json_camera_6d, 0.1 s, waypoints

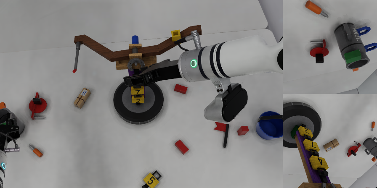R -6 -41 595, -68 7 73, -65 42 -63, 50. L -341 62 665, -27 -52 81, -95 3 -30, 22. Camera 799, 0 -46 -89
{"right": {"position": [-0.006, -0.041, 0.595], "rotation": [0.350, 0.906, 0.239, -0.649, 0.418, -0.635], "gripper": 0.050}, "left": {"position": [-0.341, 0.062, 0.665], "rotation": [-0.135, 0.855, 0.501, -0.953, 0.025, -0.301], "gripper": 0.022}}

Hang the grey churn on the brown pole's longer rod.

{"right": {"position": [0.004, -0.047, 0.580], "rotation": [0.275, 0.906, 0.322, -0.522, 0.422, -0.741], "gripper": 0.049}, "left": {"position": [-0.361, 0.089, 0.692], "rotation": [0.168, 0.954, 0.247, -0.956, 0.219, -0.197], "gripper": 0.022}}
